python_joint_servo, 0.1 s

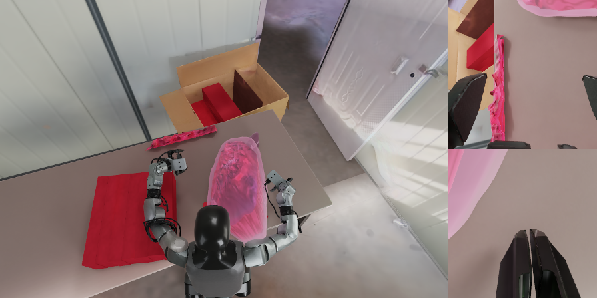R joints -48 -59 15 19 3 39 49, 387 -304 58, 63 6 -78, 57 -71 41, 2. L joints -79 55 -30 43 -6 -9 -64, 440 171 173, 61 -57 -54, -74 -18 -65, 82. Camera -149 -13 1171, 55 -1 -84, 1 -100 2
right.servo_j([-0.845, -1.022, 0.269, 0.331, 0.049, 0.673, 0.860])
right.gripper.move(0.002)
left.servo_j([-1.376, 0.963, -0.518, 0.746, -0.112, -0.150, -1.109])
left.gripper.move(0.082)

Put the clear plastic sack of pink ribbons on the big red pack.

right.servo_j([-0.788, -0.965, 0.182, 0.541, 0.071, 0.302, 0.777])
left.servo_j([-1.478, 0.751, -0.734, 0.495, 0.156, 0.594, -0.883])
